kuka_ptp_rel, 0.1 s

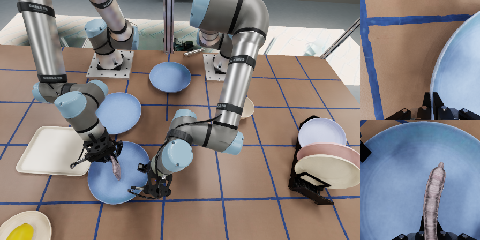R joints 87 -62 112 -160 -78 -31, 643 -214 50, 34 19 -92, 51 -86 0, 6. L joints -107 -139 -70 -56 70 -12, 686 -69 34, -4 -36 -93, -9 -93 36, 5. Camera 813 17 707, -50 6 -87, 2 100 6

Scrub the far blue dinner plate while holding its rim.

R: PTP_REL {A1 0.14, A2 0.53, A3 -0.98, A4 0.42, A5 -0.05, A6 0.13}
R: GRIP(0.3)
L: GRIP(0.0)
